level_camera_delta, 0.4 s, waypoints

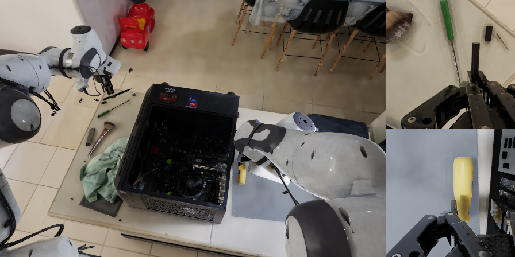R 201 892 385, -27 96 6, -94 -28 18, 48. L -363 898 728, 3 100 -1, -45 2 89, 8. Camera 966, 0 85 52, 100 0 0

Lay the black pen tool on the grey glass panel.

R501413496501499509499 L550414462496486487492
